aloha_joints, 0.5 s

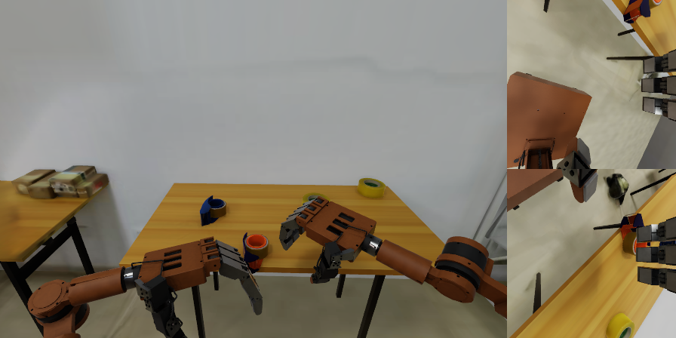R joints 163 -46 -156 -97 57 12 10, 565 -157 143, -4 -4 -100, -99 11 4, 92, tips -131 -38 143, -196 -143 126, -175 -175 123, -149 -200 110. L joints -98 -111 -117 108 -72 -103 -119, 393 102 142, -38 -6 -92, 83 -47 -31, 115, tips -132 40 142, -207 171 112, -182 201 111, -153 225 100. Torso joints 456. Base. Head 0 24. Camera 74 0 652, 91 1 -42, 1 -100 0
[-1.718, -1.945, -2.048, 1.882, -1.258, -1.805, -2.081, 0.95, -0.132, 0.040, 0.142, -0.207, 0.171, 0.112, -0.182, 0.201, 0.111, -0.153, 0.225, 0.100, 2.837, -0.805, -2.729, -1.695, 0.999, 0.211, 0.182, 0.81, -0.131, -0.038, 0.143, -0.196, -0.143, 0.126, -0.175, -0.175, 0.123, -0.149, -0.200, 0.110, 0.456, 0.000, 0.000, 0.000, 0.000, 0.427]

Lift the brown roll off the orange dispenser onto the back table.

[-1.718, -1.946, -2.048, 1.882, -1.258, -1.805, -2.081, 0.94, -0.132, 0.040, 0.142, -0.207, 0.171, 0.113, -0.181, 0.200, 0.111, -0.153, 0.225, 0.100, 2.837, -0.805, -2.729, -1.695, 0.999, 0.211, 0.182, 0.81, -0.131, -0.038, 0.143, -0.197, -0.143, 0.126, -0.176, -0.175, 0.123, -0.149, -0.201, 0.110, 0.456, 0.024, 0.007, 0.000, 0.000, 0.427]
